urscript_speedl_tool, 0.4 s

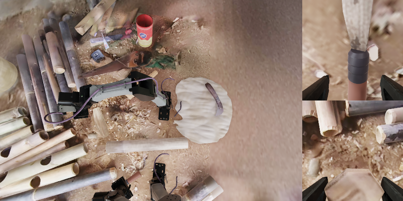R -404 761 145, -55 82 -15, -26 0 97, 60. L -148 890 -257, 4 100 0, -54 2 84, 57. Camera 940, 0 96 26, 100 0 0

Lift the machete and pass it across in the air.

speedl(in_tool([-0.097, 0.212, -0.171, -0.38, 0.05, 0.58]), a=5) # right
rq_move(163) # right
speedl(in_tool([0.000, -0.002, 0.057, 0.00, 0.00, -0.01]), a=5) # left
rq_move(97) # left
